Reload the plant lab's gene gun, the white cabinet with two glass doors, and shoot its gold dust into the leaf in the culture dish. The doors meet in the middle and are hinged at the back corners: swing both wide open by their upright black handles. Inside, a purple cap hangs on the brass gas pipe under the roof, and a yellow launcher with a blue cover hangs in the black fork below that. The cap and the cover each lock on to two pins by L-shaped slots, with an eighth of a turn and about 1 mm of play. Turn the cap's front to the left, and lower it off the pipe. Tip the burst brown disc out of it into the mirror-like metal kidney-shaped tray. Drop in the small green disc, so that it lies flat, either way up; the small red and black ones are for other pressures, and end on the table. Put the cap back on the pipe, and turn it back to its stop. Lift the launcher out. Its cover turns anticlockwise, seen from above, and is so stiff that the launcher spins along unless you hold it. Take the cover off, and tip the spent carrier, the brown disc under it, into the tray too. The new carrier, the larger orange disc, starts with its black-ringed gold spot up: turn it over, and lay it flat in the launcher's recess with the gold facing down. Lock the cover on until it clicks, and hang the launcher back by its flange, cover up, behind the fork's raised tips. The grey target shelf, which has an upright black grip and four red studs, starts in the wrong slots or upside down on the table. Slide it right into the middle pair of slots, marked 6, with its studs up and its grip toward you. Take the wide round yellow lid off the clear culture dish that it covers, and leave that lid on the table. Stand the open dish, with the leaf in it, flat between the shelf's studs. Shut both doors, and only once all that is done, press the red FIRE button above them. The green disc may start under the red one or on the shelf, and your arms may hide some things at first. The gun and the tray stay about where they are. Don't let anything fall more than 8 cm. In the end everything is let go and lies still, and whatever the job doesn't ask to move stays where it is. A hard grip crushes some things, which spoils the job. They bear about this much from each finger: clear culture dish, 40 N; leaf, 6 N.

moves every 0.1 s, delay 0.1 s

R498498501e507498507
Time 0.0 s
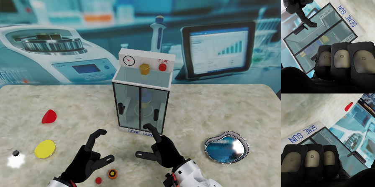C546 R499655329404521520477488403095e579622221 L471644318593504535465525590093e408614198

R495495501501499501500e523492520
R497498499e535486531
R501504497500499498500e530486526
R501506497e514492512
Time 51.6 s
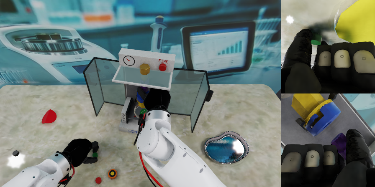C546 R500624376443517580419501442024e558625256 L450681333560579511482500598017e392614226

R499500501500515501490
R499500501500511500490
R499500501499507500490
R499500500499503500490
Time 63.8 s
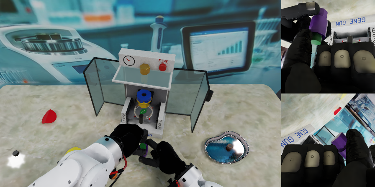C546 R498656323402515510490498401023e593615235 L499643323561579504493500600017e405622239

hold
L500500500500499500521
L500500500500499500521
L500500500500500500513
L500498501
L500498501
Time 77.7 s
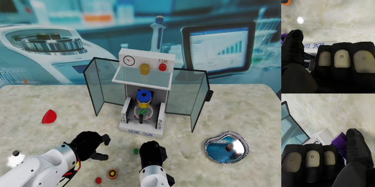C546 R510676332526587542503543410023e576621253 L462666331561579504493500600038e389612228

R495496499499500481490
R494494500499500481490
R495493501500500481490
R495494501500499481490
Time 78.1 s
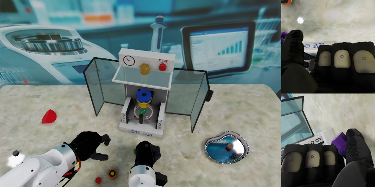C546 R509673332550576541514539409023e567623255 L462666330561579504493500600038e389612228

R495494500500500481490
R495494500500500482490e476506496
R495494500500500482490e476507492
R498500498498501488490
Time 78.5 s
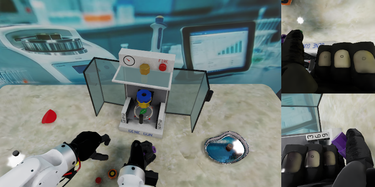C546 R507670332569559542525534410023e559625257 L462666330561579504493500600038e389612228

R499500499499500492490
R500499500500500496490
Re496503493
Re497503493
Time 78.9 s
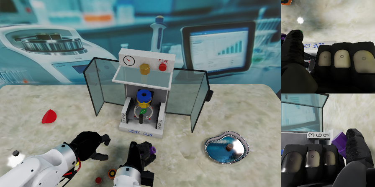C546 R507670333573554542528532410023e555625256 L462666330561579504493500600038e389612228

R500503498
hold
hold
hold
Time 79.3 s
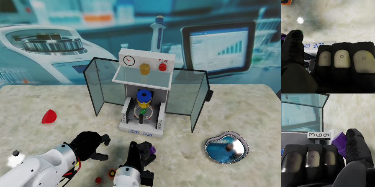C546 R507670332573555541527532409023e556626254 L462666330561579504493500600038e389612228

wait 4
R501495500500500502490
R502491500500500504490
R503488499499500510490
R504487498498499515490e518503481
R506488497497499521490e525503475
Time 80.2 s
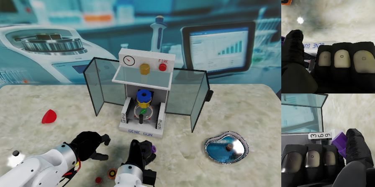C546 R507666332565564541524534409023e561626252 L462666330561579504493500600038e389612228

R508494494495500525490
R509493496496499526490
R508492496497498527490
R509492497496499527490
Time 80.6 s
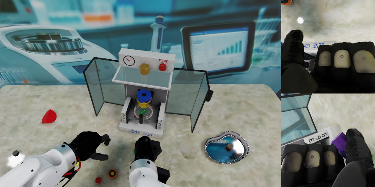C546 R509665330534586537513534407023e573624243 L462666330561579504493500600038e389612228

R509493497496499526490
R509492498497499526490
R510493497496499526490
R510493498496499526490
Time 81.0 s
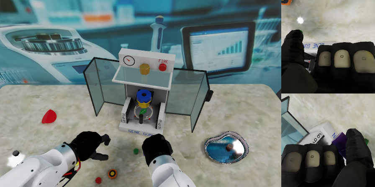C546 R511663328496595530502530405023e586619236 L462666330561579504493500600038e389612228

R510494498496499526490
R511495498496499526490
R511496498496499525490
R511497498496499525490 L505501502
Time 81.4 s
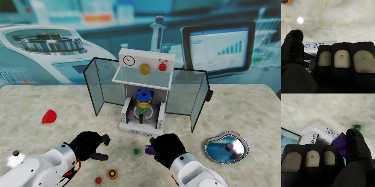C546 R512660327457587524494524403023e595613228 L462666330561579504493500600038e390612228

R511499497496499525490 L510501503
R512499497495499525490 L521501506
R511500497495499525490 L529502508
R511500498495499525490 L541503511
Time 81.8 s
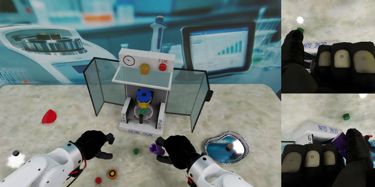C546 R515657325426565517489514402023e598610223 L469666333561579504493500600038e394616231

R510501497495498525490 L547505513
R509500498495499525490 L545507512
R509500498495499524490 L538510510
R507500498497499518490e497504505 L524515506
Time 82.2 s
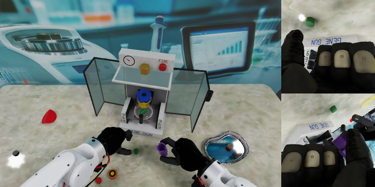C546 R517656323406533511489503401023e596611222 L487669337561579505493500600038e405622237

R506500500498500513490e498502506 L514518503
R503500498498499511490 L505517502
R502500498498499510490 L503514501
R501500500499499505490 L502507500
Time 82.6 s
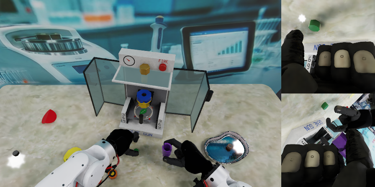C546 R520656323402517510490498401023e595613223 L490675338561579504493500600038e409624240

L501503500
hold
hold
hold
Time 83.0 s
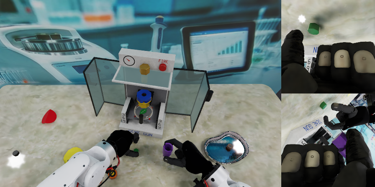C546 R520656323402516509490498401023e595613223 L490675338561579504493500600038e410625239

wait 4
L501500499500497500500
L501501499500495500500
L503503497500490500500
L503504497500486500500
L505506495499488499500
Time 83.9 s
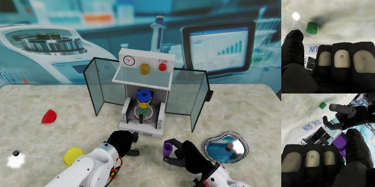C546 R520656323402516509490498401023e595613224 L491676338560579513479500598038e414626237

L503508497499491499500
L502509498500492500500
L501508497500494501500
L501508497
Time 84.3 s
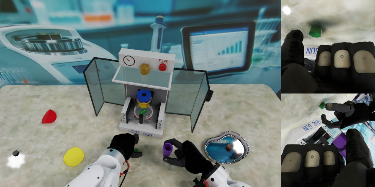C546 R520656323402516509490498401023e595613224 L492678338558579520468500595038e418628234

L499508499
L499508499
L500505499499500500469
L500502499499500500469
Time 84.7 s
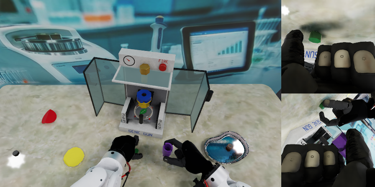C546 R520656323402516509490498401023e595613224 L492681338558579520468500595018e420628234

L500501500500500500492
L500501500500500500492
L500501499499500500492
hold
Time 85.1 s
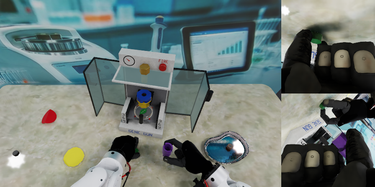C546 R520656323402516509490498401023e595613224 L492681338558579520468500595018e420628234

hold
hold
hold
L499496500
L499491500
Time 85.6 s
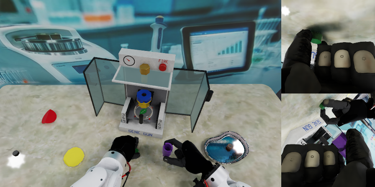C546 R520656323402516509490498401023e595613224 L493681337558579519468501595018e419628234

L499479499
L500470498
L503458493501503499490
L504450488501505499490
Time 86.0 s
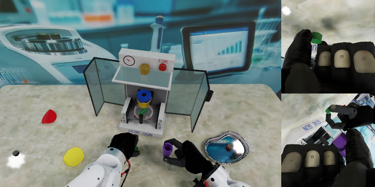C546 R520656323402516509490498401023e594613223 L493670336558580517469502595017e416627234

R497500500500503500490 L504444485502505499490
R495500500499506500490 L506442483502505498490
R490499499499510501490 L506443483501506498490
R488499499500514501490 L505445484501506499490
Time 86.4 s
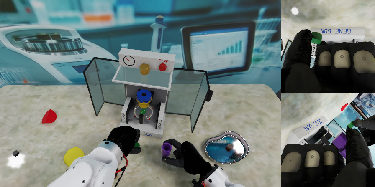C546 R518656324403517517482497402023e592614220 L495650328560579512477503597017e411625235

R483498499500520501490 L505452488502505499490
R479499499499524501490 L507461491502504499490
R476498497499525502490 L508475494501503500490
R476498497499525501490 L510484496501503499490
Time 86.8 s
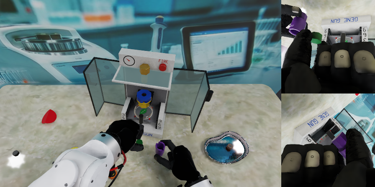C546 R511656324414517548451498413023e580619211 L497635324561579508483502599017e409624238

R480499498499521501490 L514500499501503499490
R483499498499517502490 L516510501501503499490
R489501499499512501490 L513513502
R491501498499508501490 L509510502500501500490
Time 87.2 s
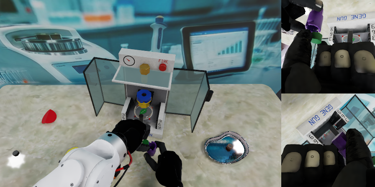C546 R504655324428517568431497428023e565623206 L502637323563578507487502599017e411625239

R497501499500504500490 L504504501
R498501499
hold
hold
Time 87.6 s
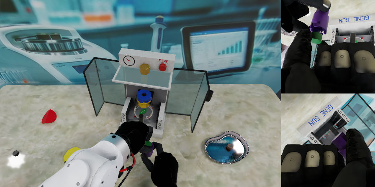C546 R504656324431517570429497430023e561623205 L503639323563578506487503599017e412625239

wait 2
L501502502
L502504503
L502507503501500500490
L502507502
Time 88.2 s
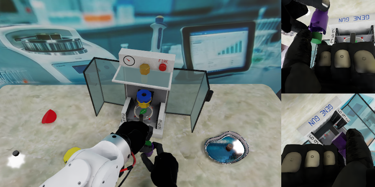C546 R504656324431517570429497430023e561623205 L504639325563578507487501599017e412625239

L501506500
L501505499
L501505499
L501506498
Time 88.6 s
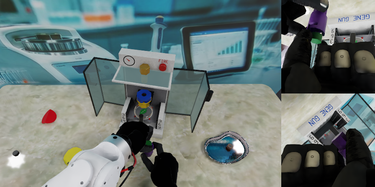C546 R504656324431517570429497430023e561623205 L504641325563578508487500599017e412625239

L501505498
L501503499
L500503499
L500502499
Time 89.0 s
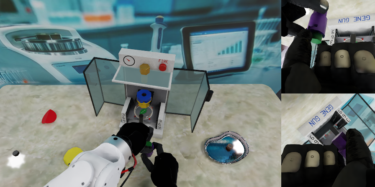C546 R504656324431517570429497430023e561623205 L504642324563578507487501599017e412625238

L500502499
L500502499
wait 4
L500500500
L500499500
L501499499
L501498499
L501499500
hold
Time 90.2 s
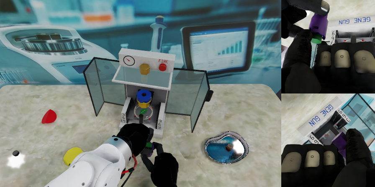C546 R504656324431517570429497430023e561623205 L504643324562578507487501599017e412625238

L501500500
hold
L501501500
hold
hold
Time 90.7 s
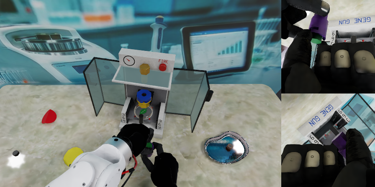C546 R504656324431517570429497430023e561623205 L504643324563578507487501599017e412625238

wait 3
L500500500500500500519
L500500500500500500519
L500500500500500500511
hold
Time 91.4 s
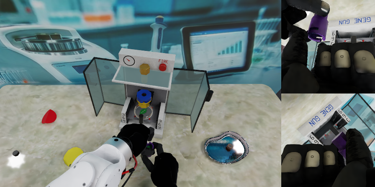C546 R504656324431517570429497430023e561623205 L504643324563578507487501599029e412625238

hold
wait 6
L497496500
L495491499
L489485499
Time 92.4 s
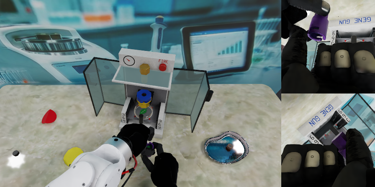C546 R504656324431517570429497430023e561623205 L504642324563578507487501599029e411625238

L485482499
R501497502500501500490 L477490498
R502494505 L473499495
R504487511500503500490 L464514491500499502508
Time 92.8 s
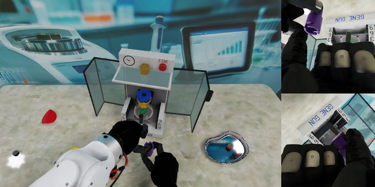C546 R504655325431517571428497431023e560623206 L496638322563578507487501599029e405622234

R507481516500506500490 L459522490501498503508
R507471525501508501490 L457533487500498503508
R508465531501509501490 L459538486499499503506
R505463539501510500490 L460545486499499504508
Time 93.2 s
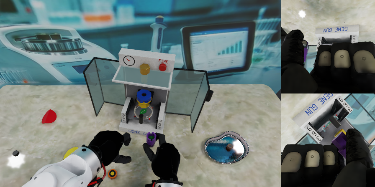C546 R507645333439517577421496438023e556625209 L480649318560579509486500599040e394615224

R502465544501510500490 L462547487499498504506
R496470548501510501490 L468545487498498503506
R493475550501510501490 L473541490499499502505
R490482547501508501490 L484535494
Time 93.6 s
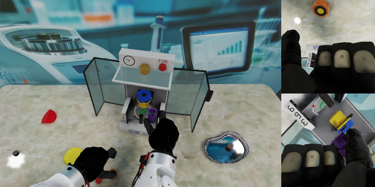C546 R506634352451517585413496451023e545628221 L468666314558581510484499599048e389610216

R490486544500507500490 L491531496499499502500
R491493539500504500490 L498521498
R492495535500502500490 L501514500
R494499530 L501506502
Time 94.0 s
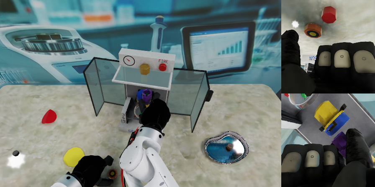C546 R502630367456516588410496456023e535628236 L466675312556582510483500599048e390610215

R493499528e497496530 L501502501
R496500520e501497524
R497499513
R498501506
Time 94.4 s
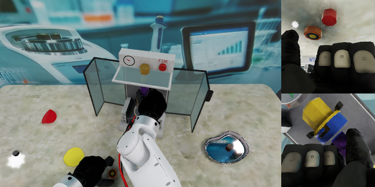C546 R501629376457517589410496457023e534627245 L466676312556582510483500599048e391611215

R499501503
R500498501
R500495501
R500492500
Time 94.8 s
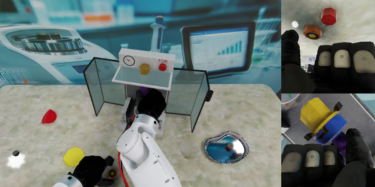C546 R500629376457517589410496457023e534626246 L466676313556582510483500599048e391611215

R500491500
R499490500e507501505
R500491501e508501506
R500490501
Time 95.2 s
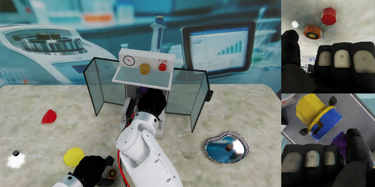C546 R500626376457517589410496457023e535626247 L466676313556582510483500599048e391611215

R500492500
R499496500
R500498500
hold
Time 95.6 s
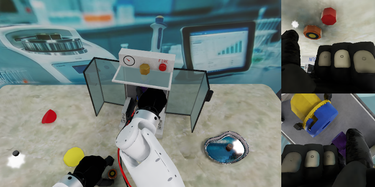C546 R500624376457517589410496457023e536627248 L466676313556582510483500599048e391611215

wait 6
R499499501501498500490 L501501501500498500500
R499499501501495500490 L502502502500495500500
R500500500500491500490 L503506502499493500500
R500499500500489500490 L503509501499493500500
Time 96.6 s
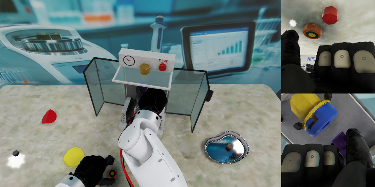C546 R500624376451517585413496451023e539627248 L467677314556582513477500597048e393613215

R500499500501491500490 L502509501500494500500
R500500500501494500490 L501506501500496500500
R500500500500491500490 L501506500
R500500500500487500490 L500507500
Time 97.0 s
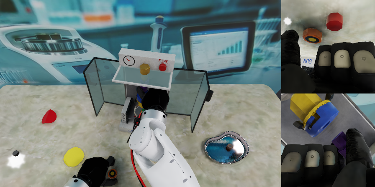C546 R500624376441517579420496441023e547628248 L468680314555582516472500596048e397615214

R501499500500488500490 L500507500
R501499500500486500490 L500504500500500500464
R501500500500482500490 L500501500500500500464
R501500500501481500490 L499500501500500500488
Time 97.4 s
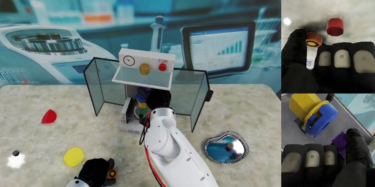C546 R500624376425517564435496424023e558627249 L468681314555582516472500596030e398616214

R502500500501482499490 L499501500500500500488
R502500500500481499490 L499501500500500500488
R501500501500481500490
R501501501501482500490
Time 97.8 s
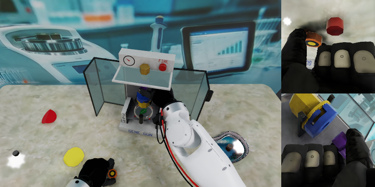C546 R500624376410516541458496409023e569624253 L468681314555582516472500596030e398616214

R502501501500483499490
R502501501500488499490
R501501501500493500490
R501501501500497500519
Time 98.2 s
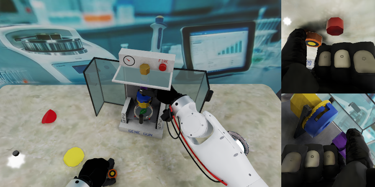C546 R500624376404516524475496403022e573621258 L468681314555582516472500596030e398616214

R501501501500499500519
R501501500500500500511
R502502500
R501503500
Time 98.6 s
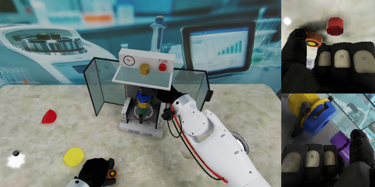C546 R499624376404516523476497403035e573620259 L468681314555582516472500596030e398616214

R501503500
R501502500
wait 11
R502500499500502500500 L500495500
R503499498500504500500 L500491500
R506497496500510500500 L503480501502500497490
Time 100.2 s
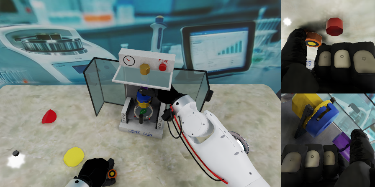C546 R500625376405517526473496404035e573621256 L467681313555582515472501596030e397615214

R509496495500515501500 L508469504505501494490
R511494489501519501500 L514462506510503487490
R515493485501522501500 L519458507515505481490
R518493473495514506500 L518461506516506479490
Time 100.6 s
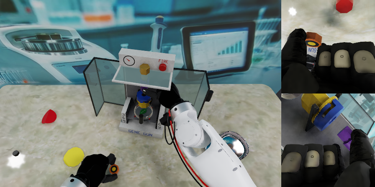C546 R507624373416517552447497415035e572624247 L473667315569569523475493597030e396614212

R520494464489505511500 L517464506515506479490
R524494462486497514500 L517465507515505479490
R522495461484491516500 L519464507516505478490
R524496463483490516507 L520463508516505478490
